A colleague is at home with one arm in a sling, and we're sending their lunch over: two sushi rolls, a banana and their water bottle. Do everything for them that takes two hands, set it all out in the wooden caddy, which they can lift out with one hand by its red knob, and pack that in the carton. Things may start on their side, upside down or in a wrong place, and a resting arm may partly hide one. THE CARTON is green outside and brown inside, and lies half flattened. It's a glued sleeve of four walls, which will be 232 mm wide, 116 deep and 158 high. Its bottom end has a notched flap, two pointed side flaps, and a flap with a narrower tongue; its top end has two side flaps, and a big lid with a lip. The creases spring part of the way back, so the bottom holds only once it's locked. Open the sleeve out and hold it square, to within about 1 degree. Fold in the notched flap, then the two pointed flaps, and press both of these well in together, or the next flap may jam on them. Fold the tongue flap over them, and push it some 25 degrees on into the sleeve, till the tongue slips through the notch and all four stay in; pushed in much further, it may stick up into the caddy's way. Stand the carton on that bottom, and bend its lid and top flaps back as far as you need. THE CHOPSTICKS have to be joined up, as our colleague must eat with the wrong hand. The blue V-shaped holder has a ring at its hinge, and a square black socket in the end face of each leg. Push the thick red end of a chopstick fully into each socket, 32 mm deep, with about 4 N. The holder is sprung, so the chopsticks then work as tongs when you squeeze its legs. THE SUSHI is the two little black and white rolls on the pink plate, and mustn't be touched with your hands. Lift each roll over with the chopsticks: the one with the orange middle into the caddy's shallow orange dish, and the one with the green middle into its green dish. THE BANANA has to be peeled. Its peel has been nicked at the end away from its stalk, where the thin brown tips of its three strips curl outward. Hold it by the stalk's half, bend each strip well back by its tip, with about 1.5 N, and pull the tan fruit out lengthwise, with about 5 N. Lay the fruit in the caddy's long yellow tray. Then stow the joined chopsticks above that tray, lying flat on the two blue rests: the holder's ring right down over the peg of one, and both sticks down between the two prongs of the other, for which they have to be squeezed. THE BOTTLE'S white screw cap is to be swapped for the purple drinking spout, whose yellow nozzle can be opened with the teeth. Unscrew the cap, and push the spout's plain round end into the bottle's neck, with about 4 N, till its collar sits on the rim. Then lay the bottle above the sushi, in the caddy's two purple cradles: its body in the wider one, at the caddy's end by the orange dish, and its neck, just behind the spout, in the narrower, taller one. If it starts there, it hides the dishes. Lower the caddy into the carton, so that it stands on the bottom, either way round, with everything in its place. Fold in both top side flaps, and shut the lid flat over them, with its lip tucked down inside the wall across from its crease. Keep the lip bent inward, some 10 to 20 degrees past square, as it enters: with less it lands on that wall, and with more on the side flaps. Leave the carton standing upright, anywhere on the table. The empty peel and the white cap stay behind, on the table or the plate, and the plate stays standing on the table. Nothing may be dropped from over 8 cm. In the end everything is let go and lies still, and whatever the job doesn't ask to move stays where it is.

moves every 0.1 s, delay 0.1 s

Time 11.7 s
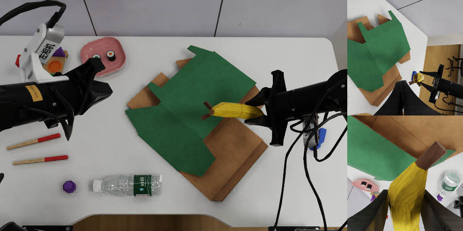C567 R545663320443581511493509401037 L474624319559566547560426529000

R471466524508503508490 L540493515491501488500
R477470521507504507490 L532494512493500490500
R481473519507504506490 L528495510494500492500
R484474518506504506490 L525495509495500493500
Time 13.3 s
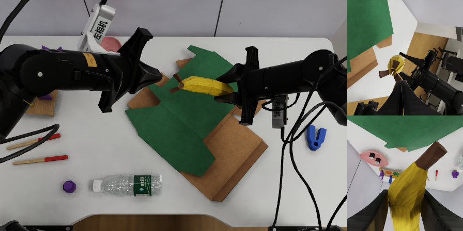C567 R528653328433572516491514401037 L494624327570563534547424544000

R501484509505503502490 L505495502
R501485508505503502490 L505495502
R501485508505503502490 L505495503
R501485508505503502490 L504495503
R501485508504503502490 L504496503
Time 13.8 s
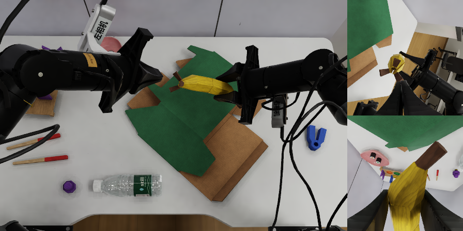C567 R528652328433572517490514401037 L494624327570563534547424545000

R501485508504502502490 L504496503
R501486507504502501490 L504496503
R501487506504502501490 L504496503
R501489505503502501490 L504496503
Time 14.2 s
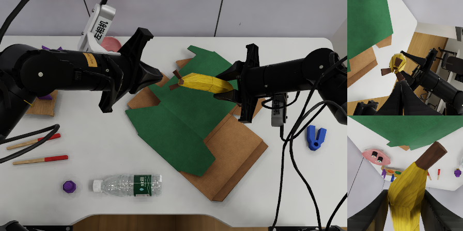C567 R527652329432571518489514402037 L494624327570563534547424545000

R502489505503502501490 L504496503
R502489505503502501490 L504496502
R502489505504502501490 L503497501
R502489505504502501490 L502498500
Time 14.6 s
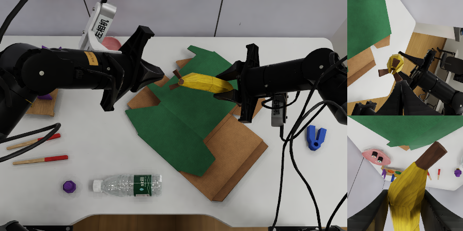C567 R527652329432571518489514402037 L495624327571562534546423544000

R502489505503502501490
R502489505503502501490
R502489505503501501490
R501489505503501501490
R501489504503501501490
R501489504503502501490
R502489505503502501490
R502489504503501501490
R502489504503501501490
R502486506504502501490
R502482507506502502490
R502483507506502502490
R502484506505502501490
R501488504504501501490
R501491503503501501490
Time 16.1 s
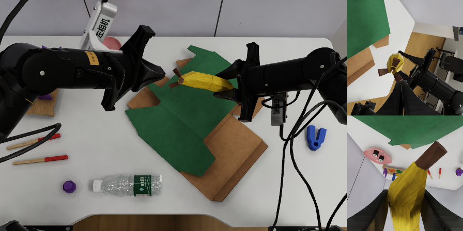C567 R527651329432571519489515402037 L495623327571561534545423544000

R501493503
R502493503
R502492503
R502491504
R502491504
R502491504
R502491504
R502491504
R501491504
R501491503
